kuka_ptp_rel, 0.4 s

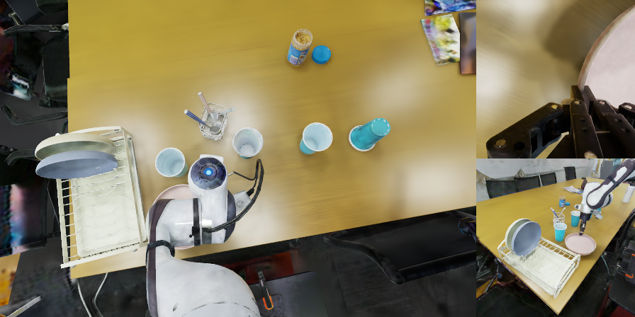R joints -19 17 16 -134 7 148 -36, 505 5 63, -5 15 -99, -42 89 16, 6. Camera 433 -97 864, 22 -3 -98, -22 -98 -2

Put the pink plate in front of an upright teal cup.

PTP_REL {A1 0.50, A2 0.86, A3 -0.40, A4 -0.09, A5 -0.12, A6 1.19, A7 0.37}
GRIP(0.2)
